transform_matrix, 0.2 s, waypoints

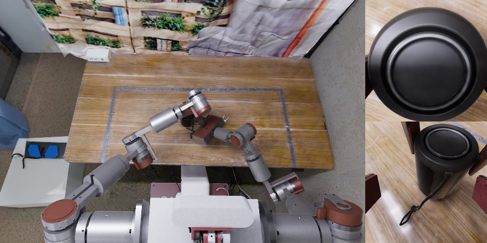R 502 -3 111, 51 58 -64, 76 -65 1, 84. L 562 32 90, 12 7 -99, 43 -90 -1, 78. Camera 27 60 1254, 39 0 -92, 1 -100 0
right matrix: 0.407 0.759 0.508 0.502 0.492 -0.651 0.578 -0.003 0.769 0.014 -0.639 0.111; gripper: 0.084
left matrix: 0.896 0.427 0.122 0.562 0.422 -0.904 0.066 0.032 0.138 -0.008 -0.990 0.090; gripper: 0.078

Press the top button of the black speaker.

right matrix: 0.406 0.760 0.508 0.502 0.493 -0.650 0.578 -0.004 0.770 0.016 -0.638 0.111
left matrix: 0.895 0.426 0.133 0.562 0.422 -0.905 0.057 0.028 0.144 0.005 -0.990 0.089; gripper: 0.067
